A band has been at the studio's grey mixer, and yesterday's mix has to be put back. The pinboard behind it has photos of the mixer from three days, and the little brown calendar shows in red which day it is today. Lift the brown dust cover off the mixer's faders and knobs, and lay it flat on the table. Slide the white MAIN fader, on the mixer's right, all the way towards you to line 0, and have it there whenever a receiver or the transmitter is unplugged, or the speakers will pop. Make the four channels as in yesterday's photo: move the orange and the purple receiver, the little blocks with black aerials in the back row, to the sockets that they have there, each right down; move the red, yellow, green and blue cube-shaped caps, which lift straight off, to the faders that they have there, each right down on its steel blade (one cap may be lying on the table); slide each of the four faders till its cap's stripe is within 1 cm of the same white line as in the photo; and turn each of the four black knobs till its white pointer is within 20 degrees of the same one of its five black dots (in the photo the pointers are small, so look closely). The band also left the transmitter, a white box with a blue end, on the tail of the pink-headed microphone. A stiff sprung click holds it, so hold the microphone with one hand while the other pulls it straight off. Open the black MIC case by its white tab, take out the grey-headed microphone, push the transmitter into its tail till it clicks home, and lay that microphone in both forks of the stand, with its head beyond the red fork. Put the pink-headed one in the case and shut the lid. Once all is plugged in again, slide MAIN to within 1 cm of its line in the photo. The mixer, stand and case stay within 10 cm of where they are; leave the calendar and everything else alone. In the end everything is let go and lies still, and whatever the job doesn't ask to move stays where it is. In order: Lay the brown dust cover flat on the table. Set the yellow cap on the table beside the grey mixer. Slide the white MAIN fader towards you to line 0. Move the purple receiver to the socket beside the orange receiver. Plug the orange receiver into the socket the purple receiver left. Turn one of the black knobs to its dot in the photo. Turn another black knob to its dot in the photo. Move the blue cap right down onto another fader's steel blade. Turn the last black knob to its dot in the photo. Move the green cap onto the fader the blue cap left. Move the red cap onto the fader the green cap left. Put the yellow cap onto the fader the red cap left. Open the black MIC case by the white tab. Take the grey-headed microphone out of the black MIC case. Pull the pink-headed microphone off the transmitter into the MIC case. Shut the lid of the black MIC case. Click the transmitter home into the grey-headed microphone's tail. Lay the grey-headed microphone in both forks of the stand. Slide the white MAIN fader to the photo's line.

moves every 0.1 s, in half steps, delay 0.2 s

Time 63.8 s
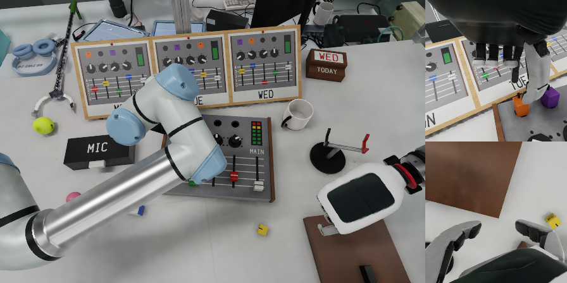C563 R575658270500600500407500463045 L469668364500600500507500600047

hold
L499514497
L499526497
L499534497
L501536498
L501536498
L499528497
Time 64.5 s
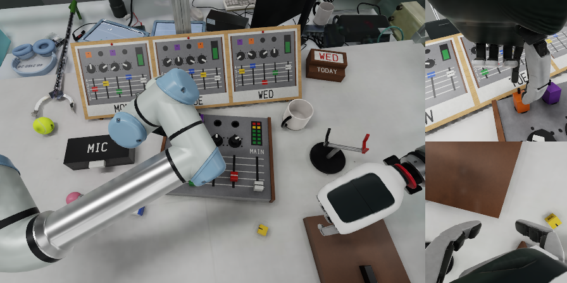C563 R575658270500600500407500463045 L468672364499600500507500600047

L499524497
L499522497
L501522498
L500516496
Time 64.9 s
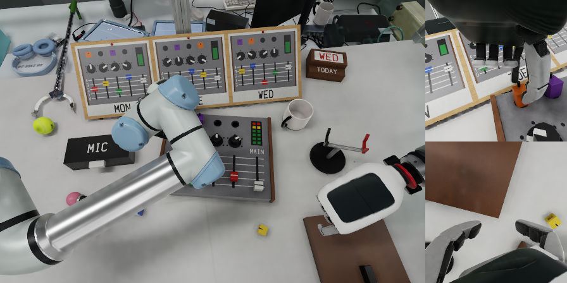C563 R575658270500600500407500463045 L468676365499600500507500600047

L500510496
L500506496
L501504498500500500491
L501504498500500500491
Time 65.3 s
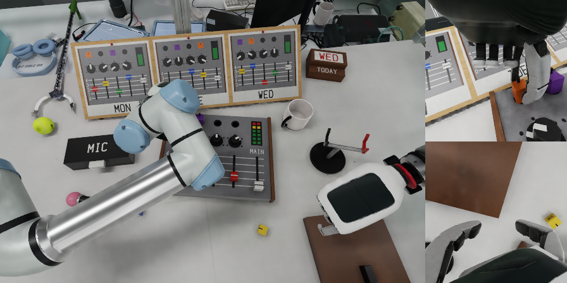C563 R575658270500600500407500463045 L468679364499600500507500600047

L501504498500500500483
L501502498500500500483
L500502500500500500483
L500500500500500500484
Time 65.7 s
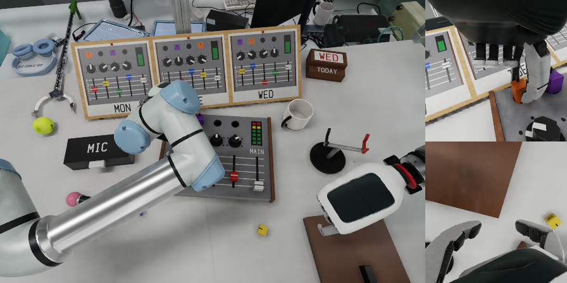C563 R575658270500600500407500463045 L468679364499600500507500600032

L500500500500500500486
L500500500500500500491
L500500500500500500491
L500488500500500500491
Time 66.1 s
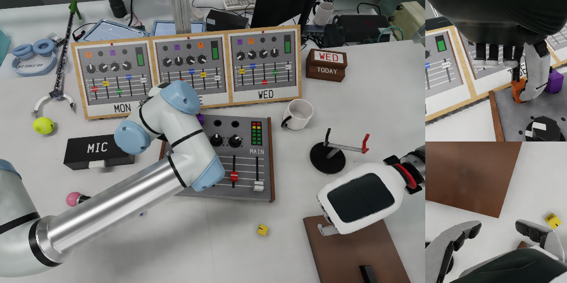C563 R575658270500600500407500463045 L468679364499600500507500600025

L500478500
L500466500
L500462500
L502472501
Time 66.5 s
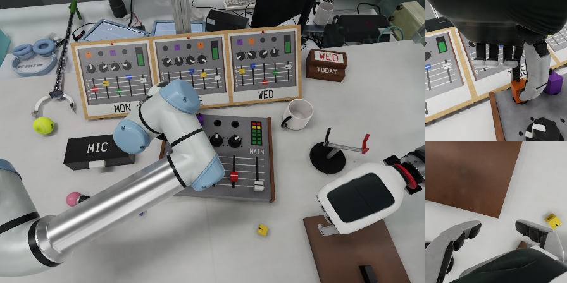C563 R575658270500600500407500463045 L468677364499600500507500600025

L501472503
L501470505
L500460504
L501470505
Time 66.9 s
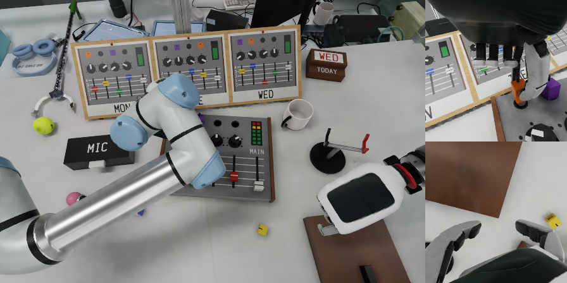C563 R575658270500600500407500463045 L468673363499600500507500600025

L501482505
L501492505
L500494504
L500494504
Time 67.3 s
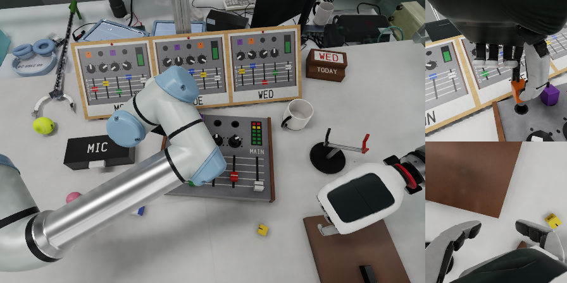C563 R575658270500600500407500463046 L468669364499600500507500600025

L501494503
L501496503
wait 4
L513492494495500504490
L539474476486498515490
L562452457479498525490
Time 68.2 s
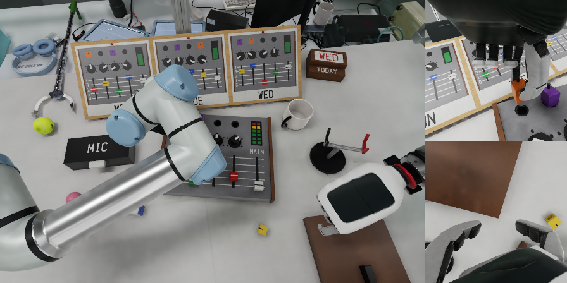C563 R575658270500600500407500463046 L468669364499600500507500600025

L559450454480498523490
L534472469489500512490
L510494487
L500506496
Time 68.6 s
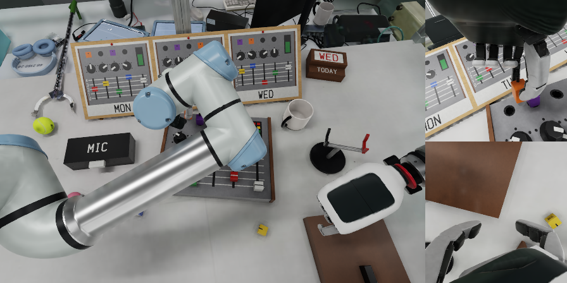C563 R575658270500600500407500463046 L477661358487599490505511599025

L500506496
L500506496
L499504497
hold
hold
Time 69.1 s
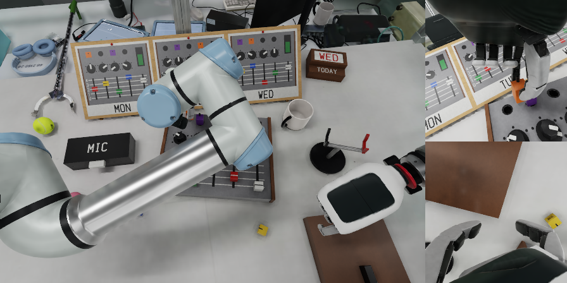C563 R575658270500600500407500463046 L478661358487598489505512599025

L523506504501500498490
L583520516507502492490
L660532523515502486490
L707534521518502481490
L700528510518502481490
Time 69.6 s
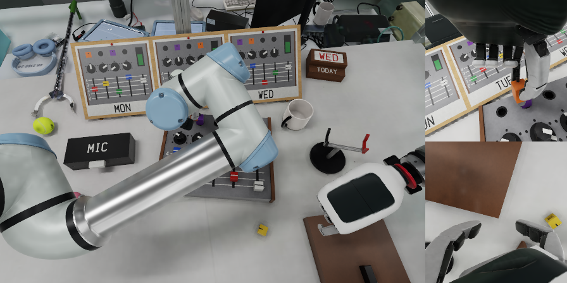C563 R575658270500600500407500463046 L486664359489599491506510599025

L644516503512502484490
L573504498507500492490
L522498499
L504496500
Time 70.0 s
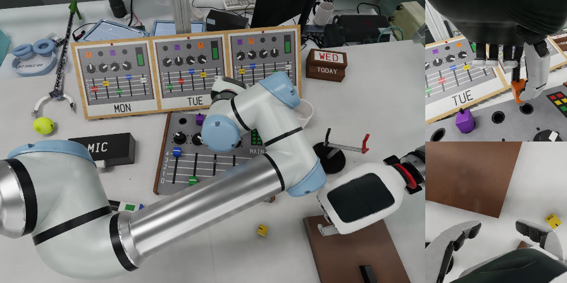C563 R575658270500600500407500463046 L516669361499600501507500600025

L502496501
L502496501
L503496502
hold
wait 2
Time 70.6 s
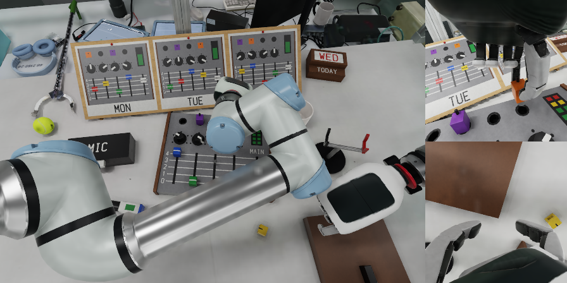C563 R575658270500600500407500463046 L517669361499600501507499600025

hold
L500508500
L500516500
L500522500
L498524499
L497524498
